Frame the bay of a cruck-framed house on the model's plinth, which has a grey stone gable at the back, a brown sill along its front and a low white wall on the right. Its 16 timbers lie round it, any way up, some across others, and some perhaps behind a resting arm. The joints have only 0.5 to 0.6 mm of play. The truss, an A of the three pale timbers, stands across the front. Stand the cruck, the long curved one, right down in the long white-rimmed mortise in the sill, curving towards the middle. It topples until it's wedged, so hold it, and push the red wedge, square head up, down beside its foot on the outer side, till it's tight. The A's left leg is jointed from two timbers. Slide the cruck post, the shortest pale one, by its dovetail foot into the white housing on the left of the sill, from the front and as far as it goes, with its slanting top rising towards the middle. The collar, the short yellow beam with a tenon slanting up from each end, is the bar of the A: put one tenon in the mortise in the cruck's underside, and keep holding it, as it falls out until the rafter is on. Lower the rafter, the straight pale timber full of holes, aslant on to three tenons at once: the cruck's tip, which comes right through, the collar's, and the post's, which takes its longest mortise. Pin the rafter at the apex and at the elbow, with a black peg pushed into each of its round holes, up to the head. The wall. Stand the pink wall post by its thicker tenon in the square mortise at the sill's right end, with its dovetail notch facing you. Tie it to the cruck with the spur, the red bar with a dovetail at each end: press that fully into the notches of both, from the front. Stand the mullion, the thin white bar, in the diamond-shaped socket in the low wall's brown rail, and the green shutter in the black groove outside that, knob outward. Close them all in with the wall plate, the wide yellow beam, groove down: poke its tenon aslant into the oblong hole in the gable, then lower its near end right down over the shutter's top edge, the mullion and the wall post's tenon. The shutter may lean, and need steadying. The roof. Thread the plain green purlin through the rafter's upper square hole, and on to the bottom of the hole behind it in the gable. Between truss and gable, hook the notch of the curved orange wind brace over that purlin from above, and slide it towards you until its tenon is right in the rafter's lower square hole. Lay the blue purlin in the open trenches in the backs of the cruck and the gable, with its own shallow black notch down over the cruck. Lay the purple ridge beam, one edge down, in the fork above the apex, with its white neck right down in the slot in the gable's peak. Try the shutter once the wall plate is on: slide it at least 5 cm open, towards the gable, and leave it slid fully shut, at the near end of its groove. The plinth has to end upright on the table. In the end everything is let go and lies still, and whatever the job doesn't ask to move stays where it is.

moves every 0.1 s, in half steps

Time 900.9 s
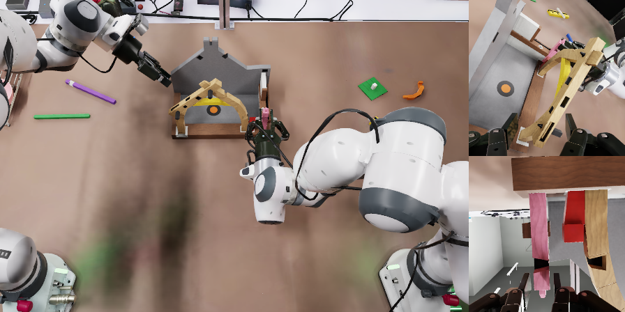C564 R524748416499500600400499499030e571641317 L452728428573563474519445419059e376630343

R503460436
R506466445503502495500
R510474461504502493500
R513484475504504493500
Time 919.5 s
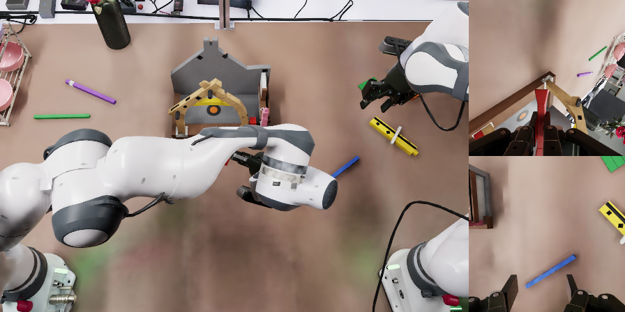C564 R596720401475597500597525504061e647616293 L497741377439553558432427494010e434656314

L546542536506540544490
L548544537505540545490
L552546542505540545490
L552546545506540546490
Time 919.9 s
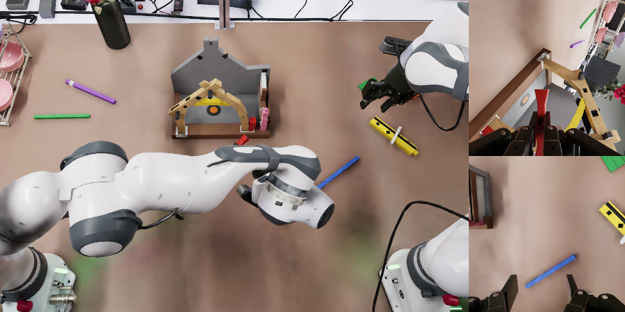C564 R596720401475597500597525504061e647616293 L501745384442537573447415501010e438664312

L555548548506540546490
L558550551507540545490
L561550553506540544490
L560548554506540544490
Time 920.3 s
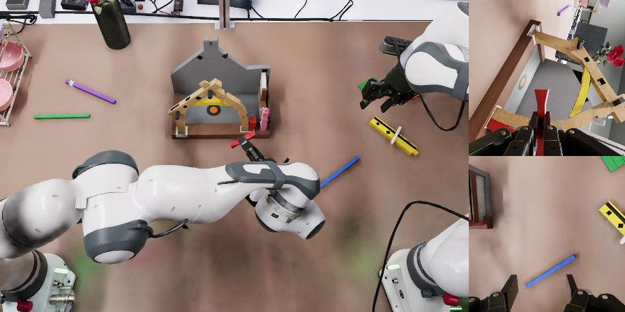C564 R596720401475597500597525504061e647616293 L506749393451521585465406503010e441672311

L559544556506540546490
L555540556506540546490
L543534537504530535490
L535530531503528533490
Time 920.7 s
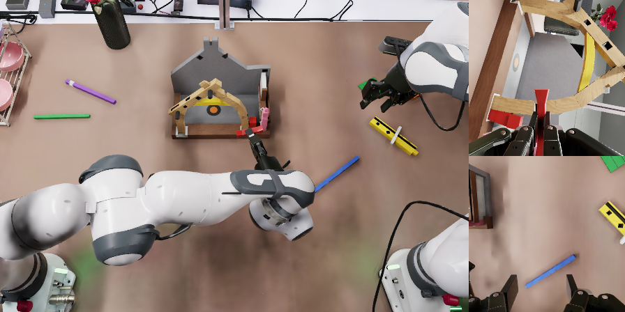C564 R596720401475597500597525504061e647616293 L511752402463508592482402501010e443677312

L528524527503526533490
L524522522501524532490
L518522521499520528490
L515522517498516525490
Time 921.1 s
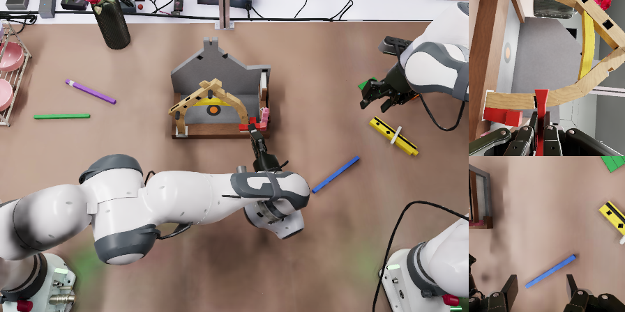C564 R596720401475597500597525504061e647616293 L513752406471502596491400500010e443678312

L515520514498514522490
L514518509498512518490
L514518509498510515490
L514520509496508514490
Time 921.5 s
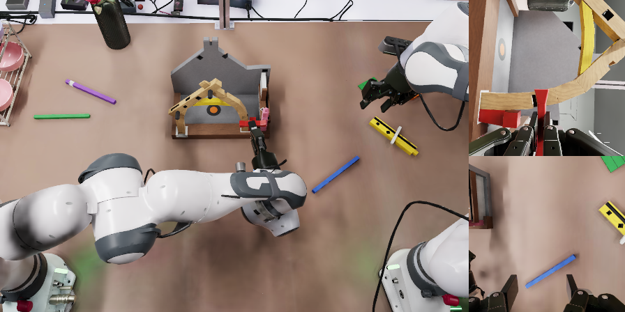C564 R596720401475597500597525504061e647616293 L514752409474500596495400498010e443678313

L514520511494506513490
L514520509494506513490
L513520506495506511490
L512522503495506511490
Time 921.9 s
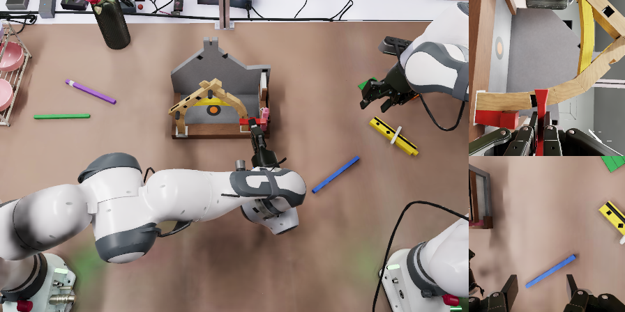C564 R596720401475597500597525504061e647616293 L514752410474499597495400498009e443678313

L513522501494506510490
L513524499494504510490
L513524499494504510490
L508520498496504510490
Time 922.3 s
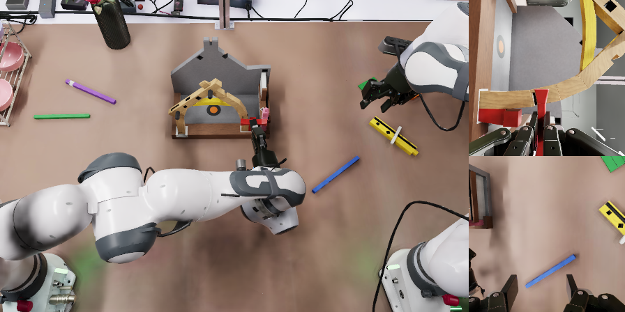C564 R596720401475597499597525504061e647616293 L515753411476501597498400500009e443678313

L506516499499502506490
L504508498
L505502496
L505498496
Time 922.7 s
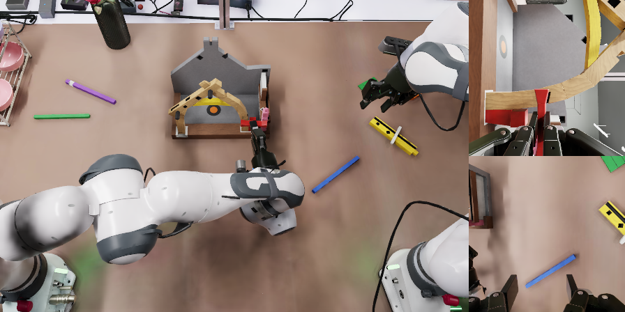C564 R596720401475597500597525504061e647616293 L515755410477500597500400500009e443679313

L504496498
hold
hold
hold
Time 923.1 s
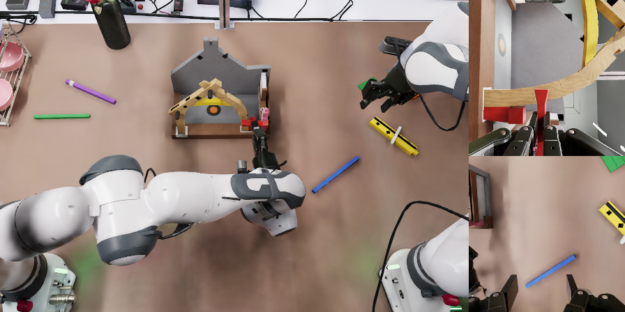C564 R596720401475597500597525504061e647616293 L516754410477500597500400500010e443679312

L497502501
L497504501
L496506500
L496504500
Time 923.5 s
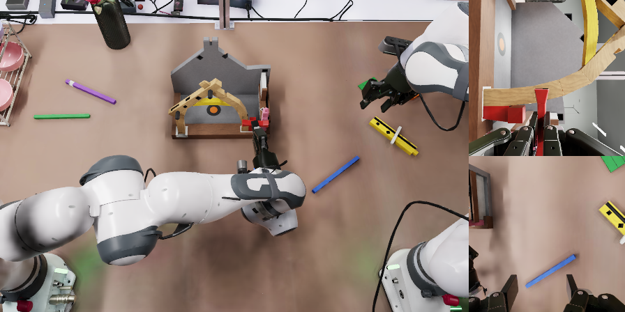C564 R596720401475597500597525504061e647616293 L516754410477500597500400500009e443679312

L496504500
L496502500
L496500500
hold
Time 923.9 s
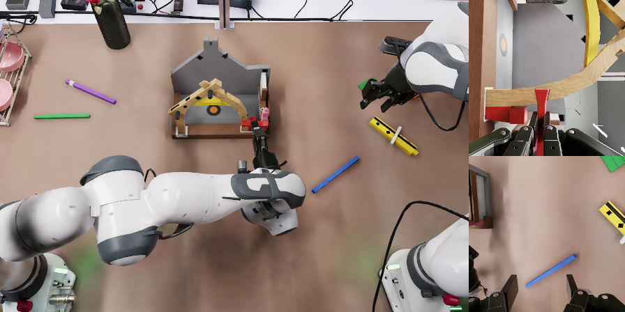C564 R596720401475597500597525504061e647616293 L516755410477500597500400500009e443679312

hold
L498498503
L497500508
L498500511
L499500513
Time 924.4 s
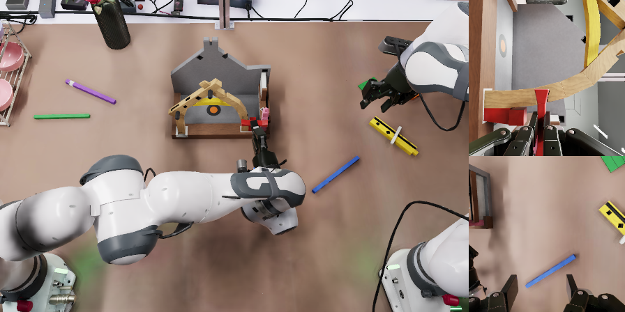C564 R596720401475597500597525504061e647616293 L515755411476500597500400500009e443679313

L501502513498500499490
L501502513
L504504509
L506504506
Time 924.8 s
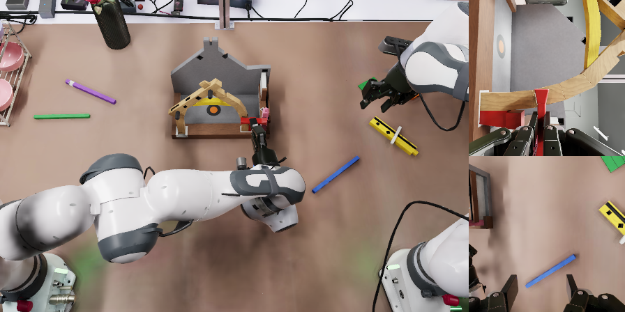C564 R596720401475597500597525504061e647616293 L515754413475500597500400500009e443680313

L505506503
L506506501
L506506501
L506506501
L506506501
L503504502
hold
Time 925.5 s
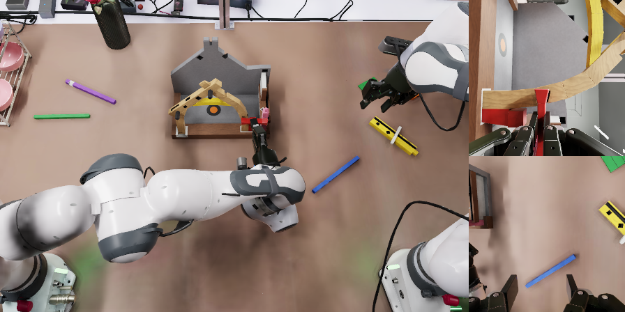C564 R596720401475597500597525504061e647616293 L515755413476501597499400501009e443680313

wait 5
L503498499
L503496499500504500490
L503496499
L502496501
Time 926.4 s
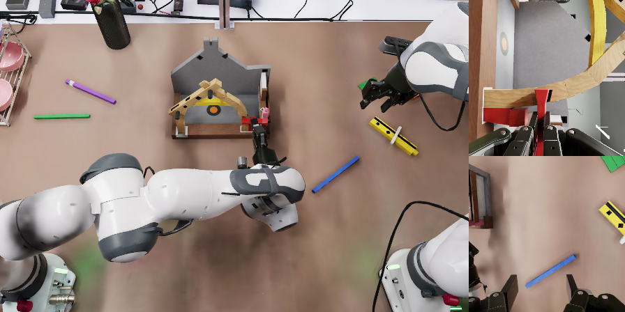C564 R596720401475597500597525504061e647616293 L515756413476502597499400502009e443680314

L500494500
L500494500
L501494498
L501494498
L499494497
L498494499
L498496499
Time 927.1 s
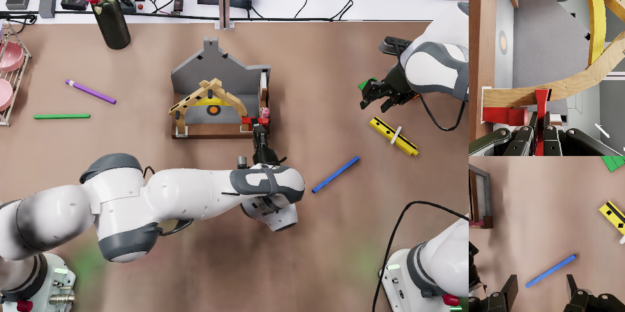C564 R596720401475597499597525504061e647616293 L516755413477502597500400502009e443680314

L497496498
L497496498
L498496499
hold
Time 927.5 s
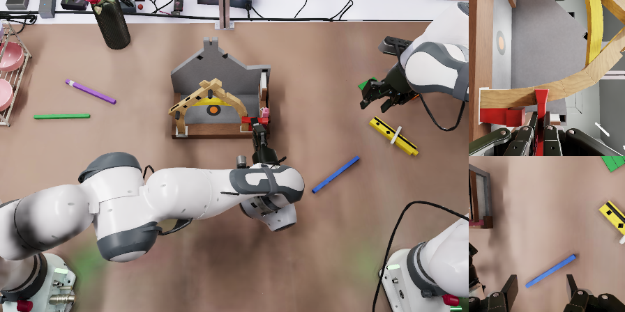C564 R596720401475597499597525504061e647616293 L515754413478502597500400502009e443679314

hold
L499504497
L499504497
L501504498
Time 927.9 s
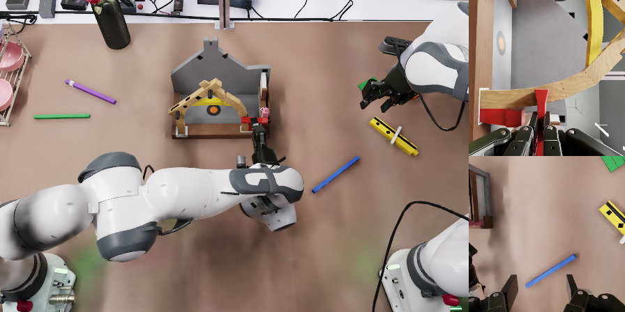C564 R596720401475597499597525504061e647616293 L515755413478502597500400501009e443678314

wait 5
L501502503
L501502506
L502502508
L501502513
L502502515
L502502515
L502504515
L501504513
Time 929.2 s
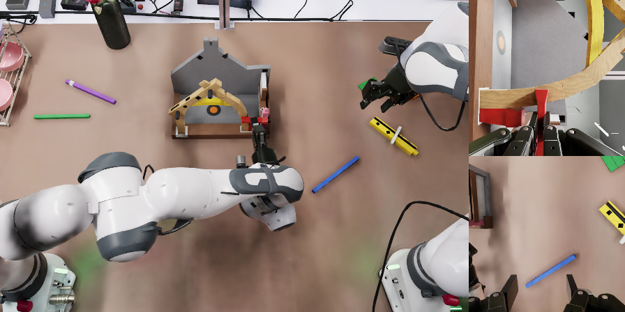C564 R596720401475597499597525504061e647616293 L515755413478502598499400501009e443678314

L501504513
L501502513
L501502513
L503502511
L501502510
L500502507
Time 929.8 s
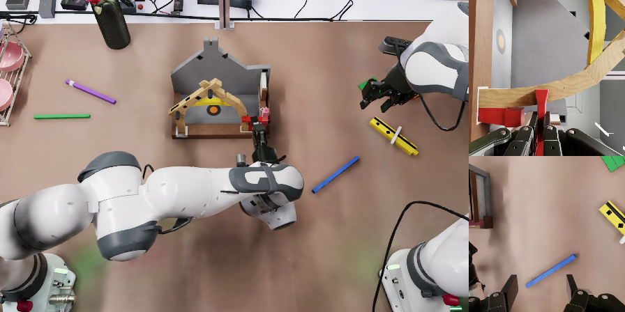C564 R596720401475597499597525504061e647616293 L516755414478502598499400502009e443678314

L501504506
L501502503
hold
hold
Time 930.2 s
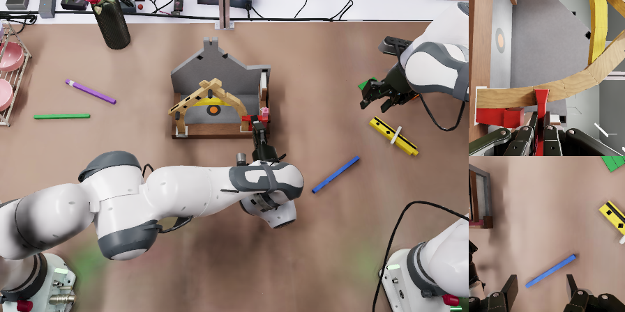C564 R596720401475597499597525504061e647616293 L516755415478502597498400502009e443679315

L499502497
L500502496
L500502496
L500502496
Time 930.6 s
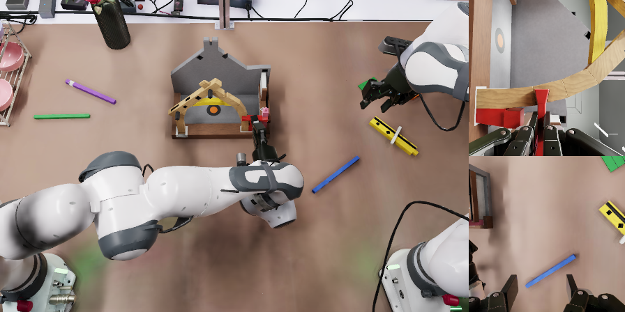C564 R596720401475597499597525504061e647616293 L516755415478502597499400501009e443679315

L500502496
L500502496
L500502496
L500502496
L499502497
L499502502
L500502504500502500490
L500504507
L500504512
L499504513
